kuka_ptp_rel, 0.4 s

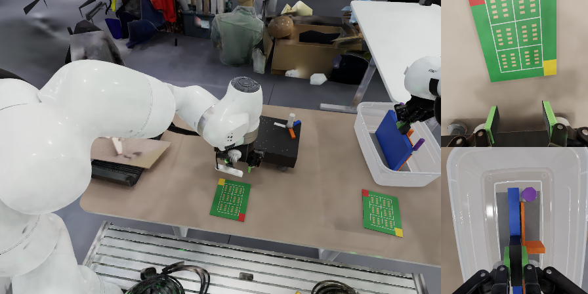R joints 13 9 -17 -110 6 128 -12, 636 -447 150, 16 2 -99, 12 -99 0, 16. L joints -49 6 11 -126 2 134 147, 438 68 62, 5 0 -100, 7 100 0, 62. Camera -113 37 798, 64 11 -76, 17 -99 0

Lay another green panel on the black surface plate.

R: PTP_REL {A1 -0.15, A2 -0.08, A3 0.16, A4 -0.19, A5 -0.02, A6 0.16, A7 -0.32}
R: GRIP(49.7)
L: GRIP(61.8)
